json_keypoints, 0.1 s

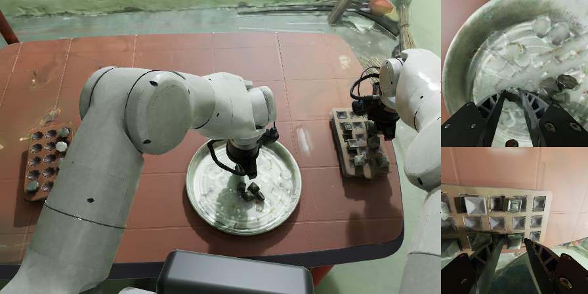R 608 -318 58, 20 -4 -98, 96 19 19, 39. L 456 17 18, 0 0 -100, -91 -42 0, 25. Camera 5 2 856, 51 7 -85, 14 -99 0
{"right": {"points": [583.2, -312.7, 175.3, 579.1, -323.4, 52.2, 636.2, -312.1, 63.6]}, "left": {"points": [455.9, 17.4, 137.8, 435.6, 7.3, 17.8, 476.7, 26.4, 17.8]}}

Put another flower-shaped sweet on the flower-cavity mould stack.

{"right": {"points": [582.6, -310.3, 191.4, 578.3, -321.1, 68.3, 635.8, -309.8, 79.8]}, "left": {"points": [456.5, 17.7, 154.9, 447.6, 13.0, 34.9, 465.8, 21.4, 34.9]}}
